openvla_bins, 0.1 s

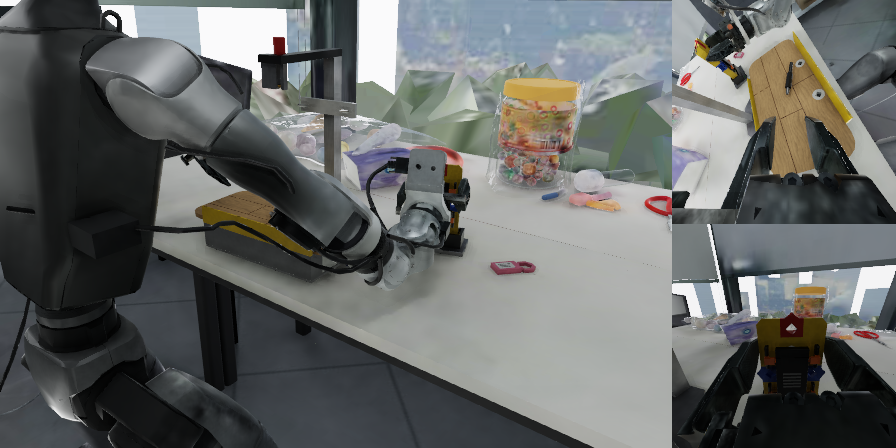R 154 -64 810, 35 -52 78, 93 12 -34, 64. L -157 -78 846, 66 73 -19, -74 58 -34, 31. Camera 359, 0 -92 -38

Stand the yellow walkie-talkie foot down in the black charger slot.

128 128 128 128 128 128 69 128 128 128 128 128 128 96
